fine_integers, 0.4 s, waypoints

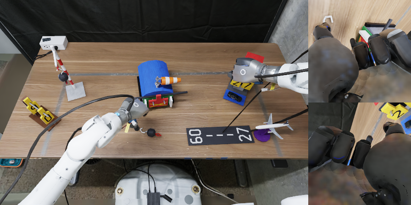R 564 -337 221, 75 -41 -52, -49 -87 -3, 33, tips -82 -142 224, -78 -182 224, -38 -138 130, -17 -140 127, 0 -150 119. L 420 91 89, 15 16 -98, 92 -39 7, 54, tips -62 139 221, -62 204 221, -22 148 125, -2 150 121, 15 159 110. Camera 22 35 869, 53 -1 -85, -2 -100 0
56368,-33748,22108,24718,-6740,13938,3255,-8178,-14182,22353,-7835,-18245,22408,-3839,-13755,12973,-1688,-13974,12723,-29,-14955,11895,42012,9110,8899,-25613,-17019,-3218,5366,-6195,13922,22065,-6172,20440,22115,-2210,14849,12492,-179,15049,12126,1503,15869,11041

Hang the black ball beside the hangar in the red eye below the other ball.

56374,-33769,22119,24723,-6746,13963,3504,-8133,-14272,22334,-7831,-18233,22406,-3839,-13756,12973,-1688,-13972,12725,-31,-14967,11885,39389,4384,6392,-26181,-17881,-937,5585,-6182,13955,22064,-6156,20400,22115,-2208,14844,12500,-179,15047,12130,1503,15870,11041
